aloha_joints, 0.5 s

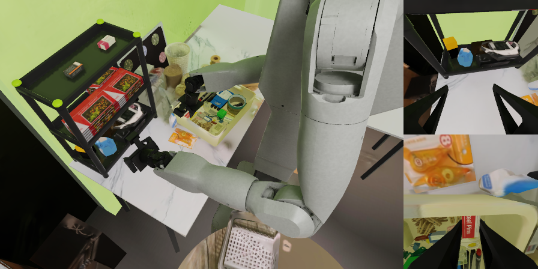R joints -2 -9 30 78 64 -34 62, 453 -44 48, 13 10 -99, 98 -18 12, 31. L joints -17 20 -4 -91 15 13 8, 517 289 147, 84 -18 -51, -21 -98 1, 89. Camera 47 654 1022, 25 -52 -82, -90 -44 0
[-0.289, 0.348, -0.070, -1.581, 0.259, 0.230, 0.132, 0.98, -0.037, -0.151, 0.521, 1.368, 1.109, -0.588, 1.074, 0.35]

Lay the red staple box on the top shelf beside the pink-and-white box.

[-0.289, 0.348, -0.070, -1.581, 0.259, 0.230, 0.131, 1.00, -0.014, -0.190, 0.514, 1.565, 1.211, -0.660, 1.257, 0.23]
